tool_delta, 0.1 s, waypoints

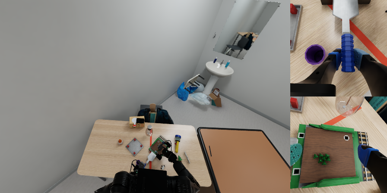R 161 1098 398, -40 63 66, 67 -29 68, 95. L 4 1135 239, 46 71 53, 74 2 -67, 20. Camera 1195, 2 72 70, 100 -2 0

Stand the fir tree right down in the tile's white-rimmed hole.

R495496476504492506499 L502498496500499500480
